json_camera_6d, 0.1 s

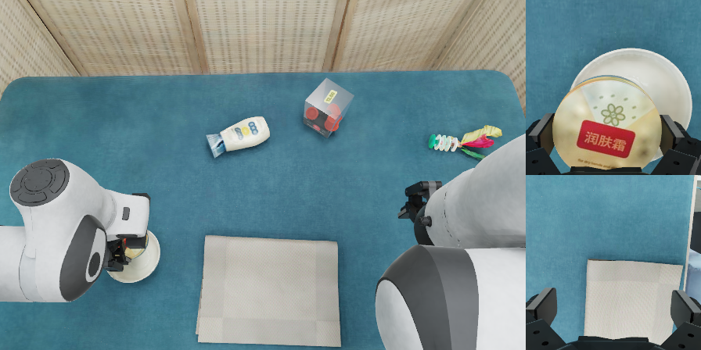R 211 103 534, 0 34 94, 1 94 -34, 85. L -275 132 759, -1 38 93, 1 93 -38, 74. Camera 863, 1 -38 -93
{"right": {"position": [0.211, 0.103, 0.534], "rotation": [1.000, -0.012, 0.006, 0.014, 0.941, -0.338], "gripper": 0.085}, "left": {"position": [-0.275, 0.132, 0.759], "rotation": [1.000, -0.007, 0.013, 0.011, 0.926, -0.378], "gripper": 0.074}}

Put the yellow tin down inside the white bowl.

{"right": {"position": [0.211, 0.103, 0.534], "rotation": [1.000, -0.012, 0.006, 0.014, 0.941, -0.338], "gripper": 0.085}, "left": {"position": [-0.278, 0.141, 0.761], "rotation": [1.000, -0.004, 0.010, 0.008, 0.926, -0.378], "gripper": 0.034}}
